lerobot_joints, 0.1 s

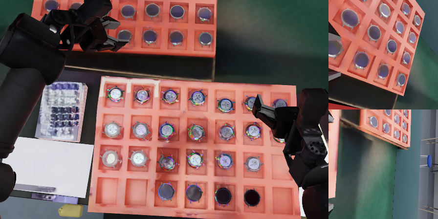R joints -1 -13 -7 -142 -32 82 -13, 463 -232 193, 82 10 -56, 12 -99 0, 107. L joints -46 36 -36 -81 9 43 -55, 601 187 147, 37 -57 -73, -87 -50 -4, 49. Camera 212 23 948, 24 2 -97, 10 -99 0
{"right_j1.pos": -0.6, "right_j2.pos": -13.0, "right_j3.pos": -7.3, "right_j4.pos": -142.1, "right_j5.pos": -31.7, "right_j6.pos": 81.7, "right_j7.pos": -13.2, "right_grip.pos": 100, "left_j1.pos": -46.1, "left_j2.pos": 35.6, "left_j3.pos": -36.2, "left_j4.pos": -81.4, "left_j5.pos": 9.0, "left_j6.pos": 43.1, "left_j7.pos": -55.1, "left_grip.pos": 46}

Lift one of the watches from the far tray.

{"right_j1.pos": -0.6, "right_j2.pos": -13.0, "right_j3.pos": -7.3, "right_j4.pos": -142.1, "right_j5.pos": -31.7, "right_j6.pos": 81.7, "right_j7.pos": -13.2, "right_grip.pos": 100, "left_j1.pos": -53.2, "left_j2.pos": 32.0, "left_j3.pos": -41.9, "left_j4.pos": -68.5, "left_j5.pos": 5.7, "left_j6.pos": 35.5, "left_j7.pos": -62.4, "left_grip.pos": 45}
